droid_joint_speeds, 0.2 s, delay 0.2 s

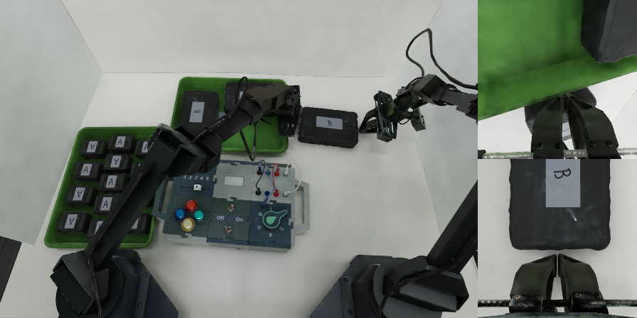R joints -18 38 2 23 54 67, 451 -358 29, 4 35 -94, 99 -15 -1, 0. L joints -41 62 -44 -9 49 -116, 482 -157 32, 21 -35 -91, 95 -14 28, 0. Camera -3 0 746, 44 3 -90, 1 -100 -2

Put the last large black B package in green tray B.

[0.02, 0.00, 0.00, 0.01, -0.01, 0.01, 1.00, 0.00, 0.02, -0.05, -0.06, 0.00, 0.03, 1.00]
